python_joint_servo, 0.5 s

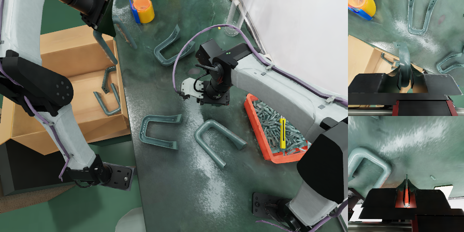R joints 39 122 97 -62 -8 -56, 314 -61 52, -4 14 -99, 99 11 -3, 4. L joints 8 129 140 -82 24 41, 468 326 202, 35 -36 -86, -62 -78 7, 20. Camera 86 14 610, 27 13 -95, 17 -98 -8
right.servo_j([0.688, 2.125, 1.699, -1.090, -0.138, -0.985])
right.gripper.move(0.004)
left.servo_j([0.139, 2.244, 2.445, -1.438, 0.422, 0.717])
left.gripper.move(0.020)

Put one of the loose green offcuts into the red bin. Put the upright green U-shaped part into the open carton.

right.servo_j([0.669, 2.068, 1.771, -1.191, -0.135, -0.933])
right.gripper.move(0.000)
left.servo_j([0.183, 2.252, 2.465, -1.456, 0.401, 0.710])
left.gripper.move(0.000)
